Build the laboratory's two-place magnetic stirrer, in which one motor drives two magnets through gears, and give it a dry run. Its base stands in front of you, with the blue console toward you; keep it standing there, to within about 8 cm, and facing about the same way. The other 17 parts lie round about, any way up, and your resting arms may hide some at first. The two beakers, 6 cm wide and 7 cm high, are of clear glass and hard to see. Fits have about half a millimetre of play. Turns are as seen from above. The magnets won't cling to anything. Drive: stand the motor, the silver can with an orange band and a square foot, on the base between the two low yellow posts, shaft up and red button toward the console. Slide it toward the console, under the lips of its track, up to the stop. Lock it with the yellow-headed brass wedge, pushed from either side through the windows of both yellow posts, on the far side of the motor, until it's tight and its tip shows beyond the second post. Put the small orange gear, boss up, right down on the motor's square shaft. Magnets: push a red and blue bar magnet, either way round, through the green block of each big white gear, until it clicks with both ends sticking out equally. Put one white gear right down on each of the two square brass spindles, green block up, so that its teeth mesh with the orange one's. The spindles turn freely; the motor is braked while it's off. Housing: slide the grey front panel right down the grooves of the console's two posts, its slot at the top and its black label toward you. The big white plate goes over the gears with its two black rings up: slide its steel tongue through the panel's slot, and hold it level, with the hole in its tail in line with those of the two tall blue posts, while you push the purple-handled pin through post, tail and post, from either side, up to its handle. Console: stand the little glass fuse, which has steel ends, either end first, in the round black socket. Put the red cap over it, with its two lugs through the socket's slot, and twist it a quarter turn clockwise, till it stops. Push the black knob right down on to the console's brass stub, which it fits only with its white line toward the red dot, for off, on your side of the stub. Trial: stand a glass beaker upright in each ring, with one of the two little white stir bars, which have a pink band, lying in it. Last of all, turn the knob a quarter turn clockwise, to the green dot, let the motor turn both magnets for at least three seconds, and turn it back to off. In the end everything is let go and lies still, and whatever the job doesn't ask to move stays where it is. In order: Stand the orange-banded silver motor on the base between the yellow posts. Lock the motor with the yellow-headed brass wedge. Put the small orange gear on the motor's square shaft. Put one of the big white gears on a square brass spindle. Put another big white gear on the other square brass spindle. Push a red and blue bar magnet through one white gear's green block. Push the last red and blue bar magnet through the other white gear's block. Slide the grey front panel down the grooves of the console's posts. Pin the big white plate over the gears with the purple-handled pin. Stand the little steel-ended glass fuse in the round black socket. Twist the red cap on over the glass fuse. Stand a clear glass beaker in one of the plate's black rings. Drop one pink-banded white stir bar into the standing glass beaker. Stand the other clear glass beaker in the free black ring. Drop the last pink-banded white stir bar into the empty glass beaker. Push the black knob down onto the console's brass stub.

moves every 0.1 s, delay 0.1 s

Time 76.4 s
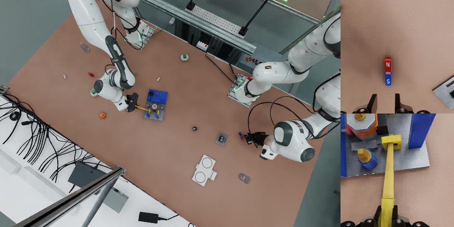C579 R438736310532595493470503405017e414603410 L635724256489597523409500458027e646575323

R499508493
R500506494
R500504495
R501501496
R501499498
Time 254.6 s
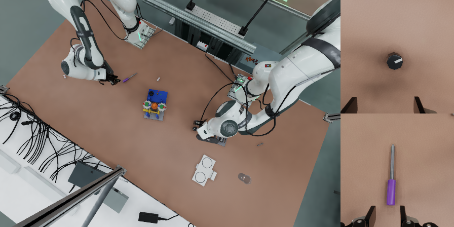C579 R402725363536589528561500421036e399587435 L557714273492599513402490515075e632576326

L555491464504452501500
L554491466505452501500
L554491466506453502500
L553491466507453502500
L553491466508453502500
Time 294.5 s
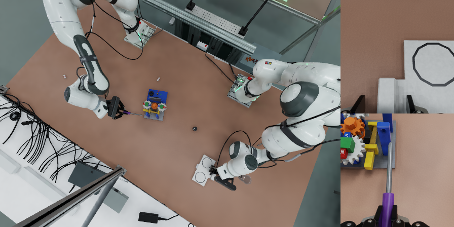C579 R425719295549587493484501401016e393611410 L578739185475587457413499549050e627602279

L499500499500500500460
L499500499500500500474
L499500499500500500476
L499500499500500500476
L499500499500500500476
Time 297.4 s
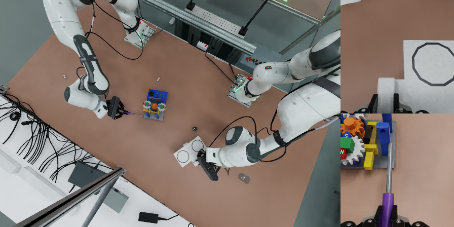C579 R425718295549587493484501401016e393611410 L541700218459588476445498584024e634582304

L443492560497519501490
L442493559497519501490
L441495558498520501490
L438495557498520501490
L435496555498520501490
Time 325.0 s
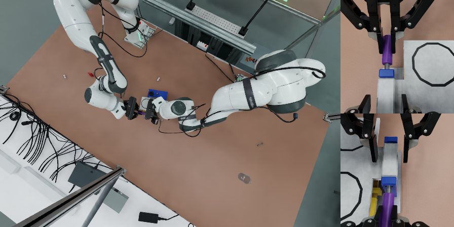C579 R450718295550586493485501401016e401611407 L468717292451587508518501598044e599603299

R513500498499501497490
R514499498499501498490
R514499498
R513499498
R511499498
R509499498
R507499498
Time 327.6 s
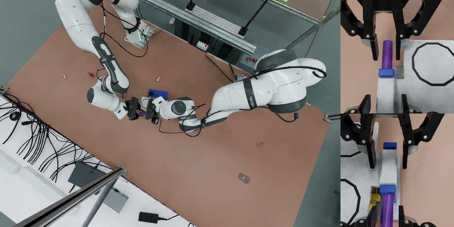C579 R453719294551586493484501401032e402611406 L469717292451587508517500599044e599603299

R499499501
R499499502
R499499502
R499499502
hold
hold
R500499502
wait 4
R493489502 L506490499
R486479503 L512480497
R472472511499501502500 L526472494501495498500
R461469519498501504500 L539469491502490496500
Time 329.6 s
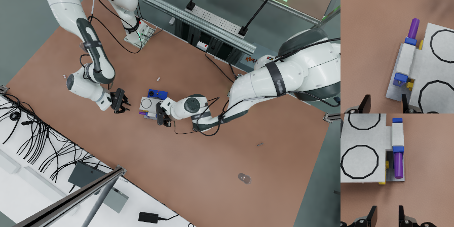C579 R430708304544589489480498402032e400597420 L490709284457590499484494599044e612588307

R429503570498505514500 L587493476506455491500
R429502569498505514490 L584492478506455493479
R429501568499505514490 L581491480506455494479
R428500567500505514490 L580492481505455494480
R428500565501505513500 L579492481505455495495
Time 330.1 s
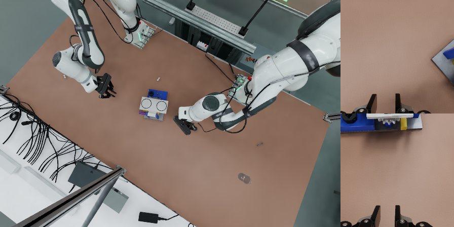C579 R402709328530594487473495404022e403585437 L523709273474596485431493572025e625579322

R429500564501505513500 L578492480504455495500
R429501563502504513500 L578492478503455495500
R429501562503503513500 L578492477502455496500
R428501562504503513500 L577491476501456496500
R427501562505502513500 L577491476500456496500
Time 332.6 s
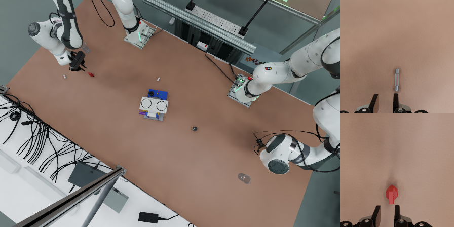C579 R338717380500600501461501408022e401579451 L658723238546586521540500408023e645579308

R500498500 L498503484
R500498500 L498501487
R500498500 L498502488
R500498500 L499503491
L499504493
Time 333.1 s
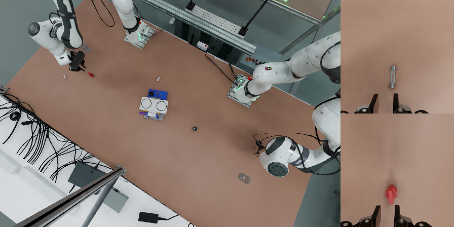C579 R338717379500600501461501408022e401579452 L658724235546586520541499409023e645580305

L498505496
L498505498
L498503499
hold
hold
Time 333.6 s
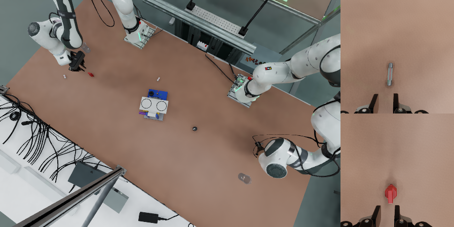C579 R338717379500600501461501408022e401579452 L657726234546586521541500409023e645581303

L501497501
L501497501
L501497501
L501497501
L500497501
L500498502
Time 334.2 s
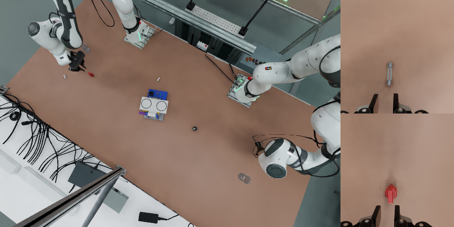C579 R338717379500600501461501408022e401579452 L657726234546586521540500408023e645581302

L500498501
L500498502
L500498502
L500498502
L500498502
L500498502
L500498502
L500499503
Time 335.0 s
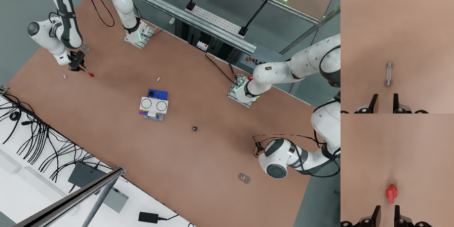C579 R338716380500600501461501408022e401579452 L657725233546586520540500408023e645581303

L500500503
L500500503
hold
hold
hold
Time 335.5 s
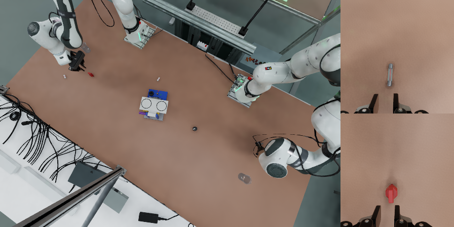C579 R338716380500600501461501408022e401579452 L657725234546586520540500408023e645581303

hold
L505511502500501500500
L512521505500503500500
L511521504
L513527503
L512529501499502501500
L511528498
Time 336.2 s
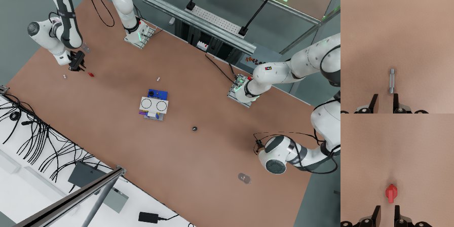C579 R338716380500600501461501408022e401579452 L661728237547586519537500407023e646581303

L510529498
L508527497
L506524496
L505522496
L505521496
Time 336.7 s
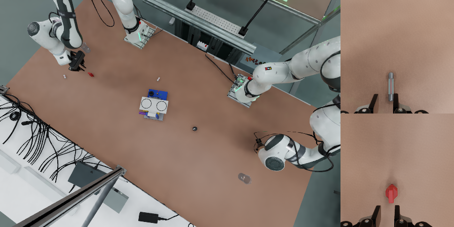C579 R338716380500600501461501408022e401579452 L664733238547586519535501406023e647582300

L504519496498497500500
L504519496498497500500
L505519496
L504519496e497509484
L504518496e496509484
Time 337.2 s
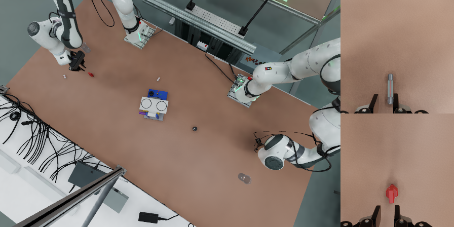C579 R338716380500600501461501408022e401579452 L665736238547586519535501406023e647583298

L503517497
L500516497
L499515497
L500515497
L500514497
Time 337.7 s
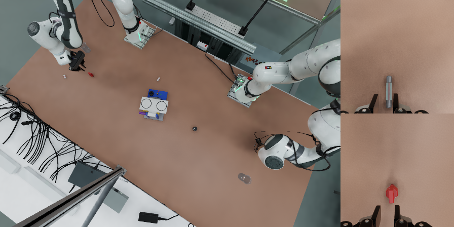C579 R338716380500600501461501408022e401579452 L666737238547586518535501406023e646584297

L500514497
L500513497
L499513497
L500512497
L500509496
L500504495
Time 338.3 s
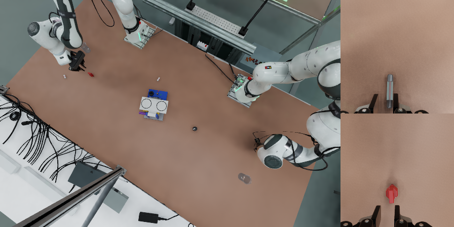C579 R338716380500600501461501408022e401579452 L666740239546587519537500407023e646585295

L501500495
L501498496
L501497498
L501498500
L501498501
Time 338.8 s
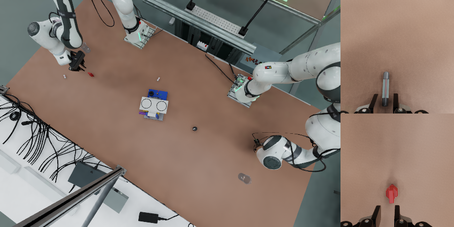C579 R338716380500600501461501408022e401579452 L666741237546587518537500407023e646586294

L500498502
L500498502
L500498502
L500498502
L500498502
L500498502
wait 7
L500499501500500500477
L500499501500500500477
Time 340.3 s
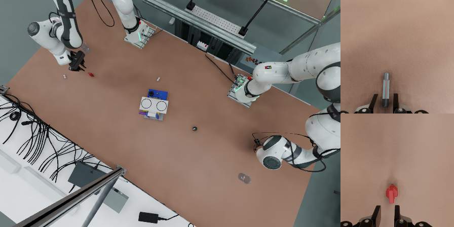C579 R338716380500600501461501408022e401579452 L666741238547586518537500407023e646586294

L500499501500500500478
L500499501500500500492
L500499501500500500492
L499499501500500500492
hold
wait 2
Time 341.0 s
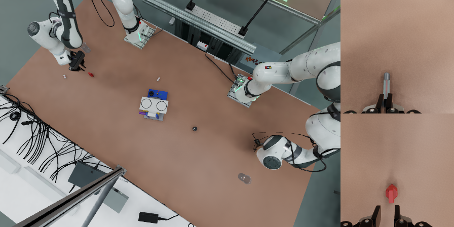C579 R338716380500600501461501408022e401579452 L666741238547586518537500407008e646586294

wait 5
L500500499500500500514
L500500499500500500508
L500500499500500500508
hold
hold
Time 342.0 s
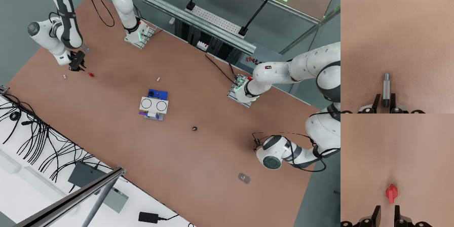C579 R338716380500600501461501408022e401579452 L666741238547586518537500407016e646586294

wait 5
L501501500
hold
L502502500
L502503500
L502503500
L502503500
L502503500
L502503500
L502503500
L502503500
L502503500
L502503500
L501503500
L501503500
L500503500
L500503500
L500503500
L500502499
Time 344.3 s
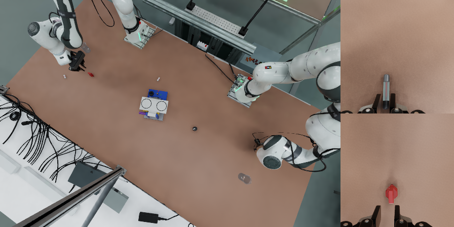C579 R338716380500600501461501408022e401579452 L667741238547586519537500407016e646586294

hold
hold
hold
hold
L499500499500500500484
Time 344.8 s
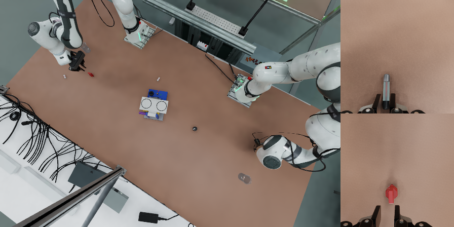C579 R338716380500600501461501408022e401579452 L667741238547586518537500407016e646586294

L499500499500500500484
L500500499500500500485
L500500499500500500492
L500500499500500500492
L500500499500500500492
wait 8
L500487501
L499475501
L497457503502505500492
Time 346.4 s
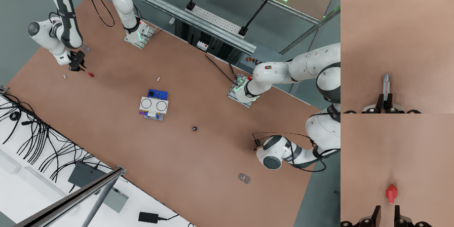C579 R338716380500600501461501408022e401579452 L667741237547586518537499407008e646586295

L494439506504510500492
L484423511507521501492
L476414517510530502492
L467413522513537501492
L463416525515541500492
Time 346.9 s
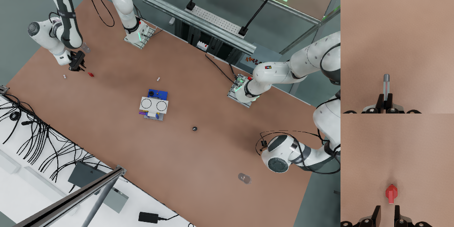C579 R338716380500600501461501408022e401579452 L664722234552585513516505401008e645580307

L451435524516543499492
L441453522517544499492
L430474523518544498492
L423488523519543497492
L421495526520543495492
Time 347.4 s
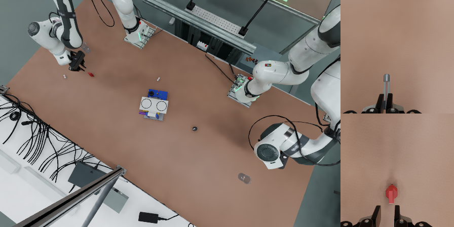C579 R338716380500600501461501408022e401579452 L644702237558581496461523411008e642574327

L422497529520543493492
L424497532520542492492
L425498533520542491492
L427498536520541489492
L428499539520541488492
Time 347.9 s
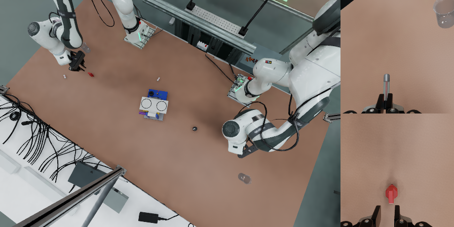C579 R338716380500600501461501408022e401579452 L614701245559578478424544452008e637575330

L430500544520541486492
L433500547520541485492
L437499551519541484492
L440499554518541483492
L444498557516540482492
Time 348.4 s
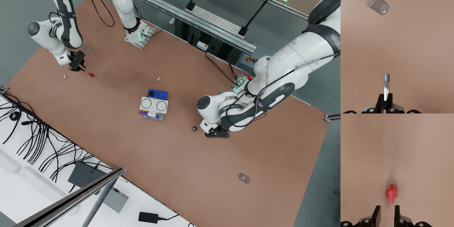C579 R338716380500600501461501408022e401579452 L587702262555575463422562507008e632576331

L448498559515540481492
L449497559514541479492
L449497558513541478492
L444498552512541477492
L439499547512540477492
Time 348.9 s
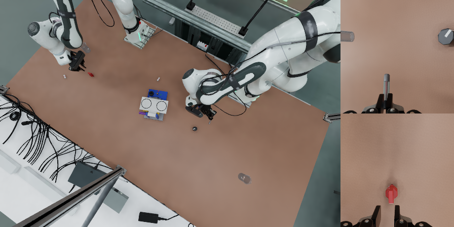C579 R338716380500600501461501408022e401579452 L566701284547570447453571552008e624577331

L433500542511539475492
L430502539511538474492
L427503538510538473492e444531482
L427504539509537473492e443535488
L427503539507537472492
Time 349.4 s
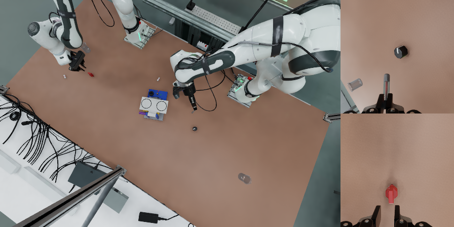C579 R338716380500600501461501408022e401579452 L540701299534565433507570571008e609585326

L427501538506537472492
L427500538504536471492
L428500538503536471492
L428500538502535470492
L428499539501535470492
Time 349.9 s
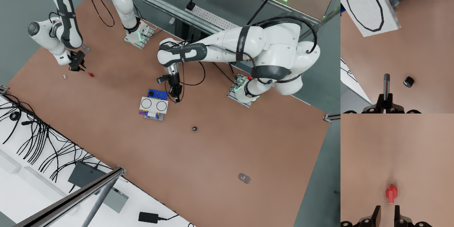C579 R338716380500600501461501408022e401579452 L512701313518560422561555557008e591598327

L428499539499534470492
L428498539498534470492
L429499539496533470492
L430500539495532470492
L436508536494530471492
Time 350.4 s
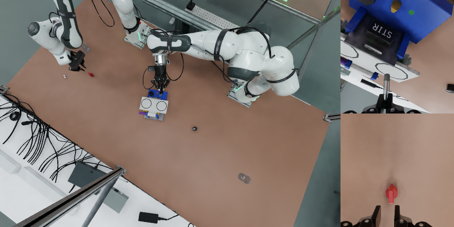C579 R338716380500600501461501408022e401579452 L483702327499554416594529517008e579613335

L442517533493528472492
L458527525495521478492
L470534517496515484492
L483533509498509489492
L490527505499505493492
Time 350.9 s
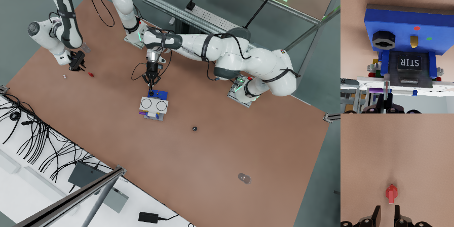C579 R338716380500600501461501408022e401579452 L466711336486549414599504486008e572629344

L494516504500503495492
L495507504500502496492
L496501505500502497492
L496499506500502497492e501500507
L497499506500503497492
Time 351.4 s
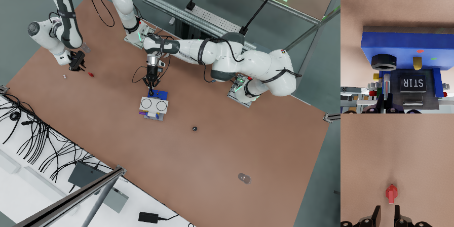C579 R338716380500600501461501408022e401579452 L465719336486549414599501485008e570635345

L498499506500502497492
L500499507501501496492
L501498507502501496492
L501498506502501496492
L501497506502501496492
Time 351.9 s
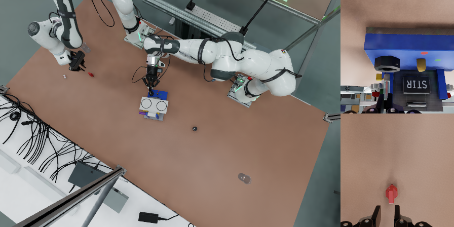C579 R338716380500600501461501408022e401579452 L464720336485548414599501483008e570635346

L502497505502500496492
L502497505502500497492
L503498505
L503499503
L503499501
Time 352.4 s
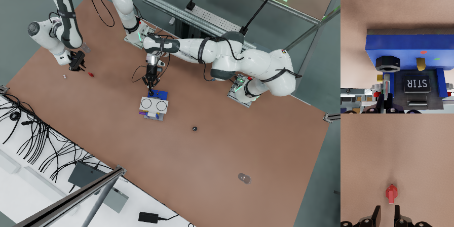C579 R338716380500600501461501408022e401579452 L463720337485550415598499483008e570635347

L502499500
L501498499
L501498499
L501498499
L501498499
L501498499
L501498499
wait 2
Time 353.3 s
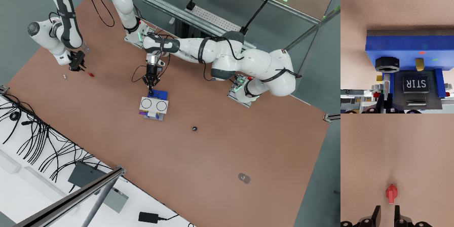C579 R338716380500600501461501408022e401579452 L464719338486551415599499483008e570635347

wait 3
L501503499
L501505500
L501507500500500502492
L500508500
L499508501
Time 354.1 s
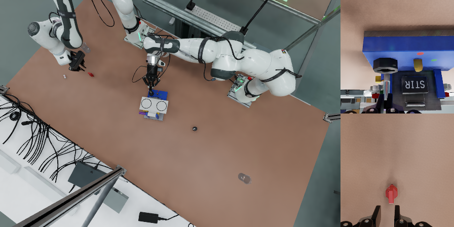C579 R338716380500600501461501408022e401579452 L464720337486550415598498483008e570635347

L498508501501500503492
L498508501501500503492
L498509501501499503492
L497508501501499504492
L497507502501499504492
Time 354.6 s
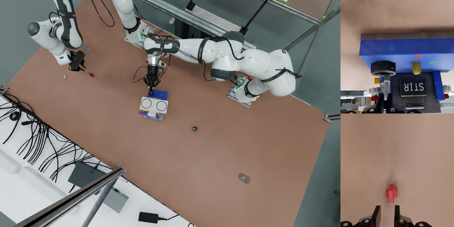C579 R338716380500600501461501408022e401579452 L465721337486550414598497482008e570635347

L497507502501499504492
L497507502501499503492
L497507502501499503492
L497507502501499503492
L497507502501499503492
L498506501
L498504501
L497502500
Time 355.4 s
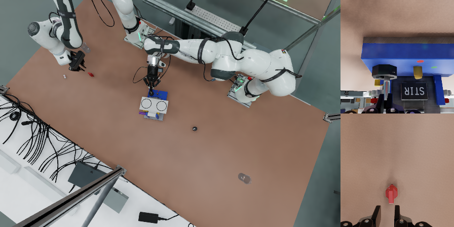C579 R338716380500600501461501408022e401579452 L465723337486550415599500483008e570636347

L497500500
L496499500
L497498500
L497499501
L498499501
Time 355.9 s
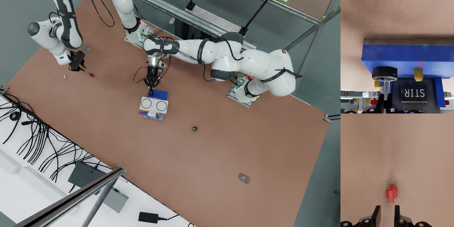C579 R338716380500600501461501408022e401579452 L464723337486551415599500484008e570636347

L498500501
hold
hold
L500501501
L500502500
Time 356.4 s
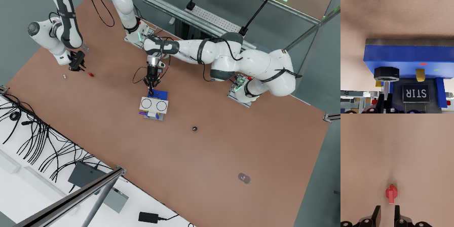C579 R338716380500600501461501408022e401579452 L464723337485550415599501483008e570637347

L501502500
L500504500
L500505500
L500506500
L500507500
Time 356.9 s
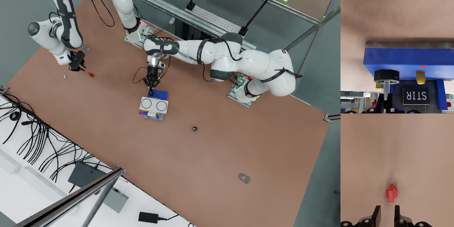C579 R338716380500600501461501408022e401579452 L464724337485550415599501483008e569638347

L500507500
L500507500
L500506500
L500505500
L500503500
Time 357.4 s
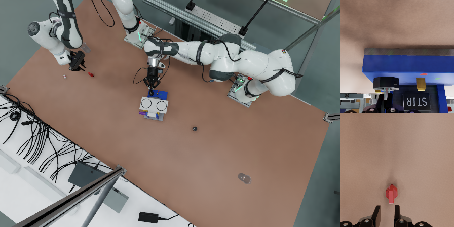C579 R338716380500600501461501408022e401579452 L464727337485550415599500483008e569639348

hold
hold
hold
hold
L500500500500500500516
L500500500500500500516
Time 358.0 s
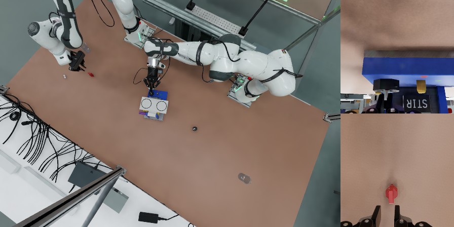C579 R338716380500600501461501408022e401579452 L464727338485550415599500483008e569640348

L500500500500500500516
L500500500500500500507
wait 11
R500515500 L503494509
R500531500 L504488519
R499543499 L509474524502496503500
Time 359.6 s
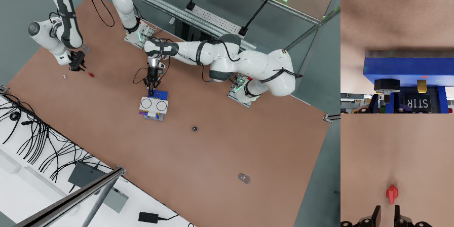C579 R338717380500600501461501408022e401580451 L463727338485550415598500483024e569639348

R498551498 L515461524504492505500
R496551495 L526449508508483511500
R496547494 L533442490511476516500
R496534493 L546452467513471519500
R495522492 L558466450513469520500
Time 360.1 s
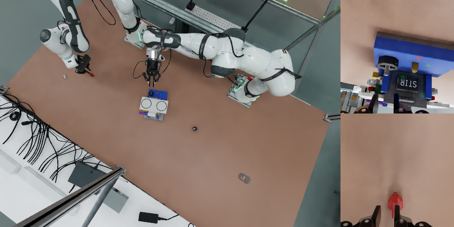C579 R339730381500600501462500407022e395583448 L467714343491554416599515500024e571633349

R495515493 L570482438512468521500
R496515494 L578492434511467521500
R496515494 L581496435509467522540e546427447
R496515494 L583496438508467522540e552429455
R497515495 L584493439506466522540
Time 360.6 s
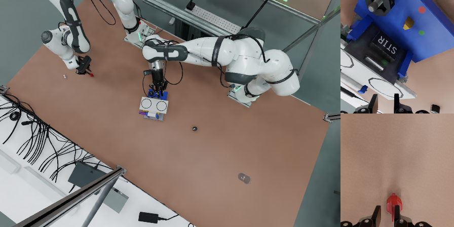C579 R339731381499600500462500407022e393583447 L486710321509567427580539546031e579614330

R497515496 L584491439505465522540
R497515497 L584490439504464521540
R497515497 L584491440503464521527
R497515497 L583492441502463521514
R499515498 L583492442502462521500
